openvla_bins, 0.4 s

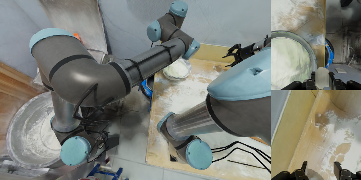R 568 -179 676, -7 6 100, 23 97 -4, 54. L 190 -225 740, 2 38 92, -99 -12 7, 28. Camera 767, -2 -38 -92

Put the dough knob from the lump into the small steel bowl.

128 128 128 128 128 128 157 152 150 129 128 130 131 0
